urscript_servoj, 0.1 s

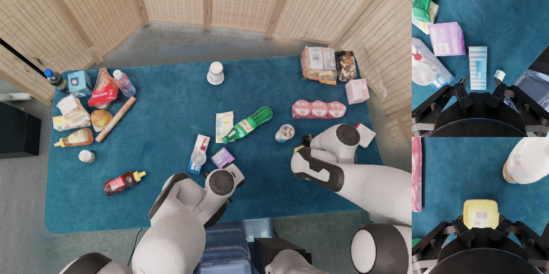R joints -16 13 5 -148 -3 160 23, 433 -330 39, -1 0 -100, -97 -24 1, 79. L joints -19 0 -18 -163 0 162 -31, 290 34 59, -1 0 -100, -78 -63 0, 68. Camera 239 75 1100, 24 0 -97, 2 -100 0
servoj([-0.2794, 0.2254, 0.0826, -2.5792, -0.0609, 2.7923, 0.3999]) # right
rq_move(18) # right
servoj([-0.3317, 0.0024, -0.3056, -2.8386, 0.0073, 2.8347, -0.5384]) # left
rq_move(52) # left

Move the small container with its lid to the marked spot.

servoj([-0.2753, 0.2297, 0.0800, -2.5767, -0.0714, 2.7975, 0.4172]) # right
rq_move(138) # right
rq_move(51) # left
